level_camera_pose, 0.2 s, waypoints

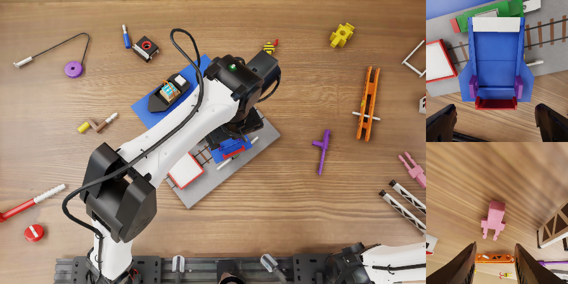R 523 824 163, -23 87 43, -78 10 -62, 34. L 27 741 259, -1 100 0, 90 0 43, 68. Camera 890, -1 95 31, 100 1 0
R631706291477587543422510438034 L507685315499600500590500543068

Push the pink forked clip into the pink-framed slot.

R631709291475586544413500451034
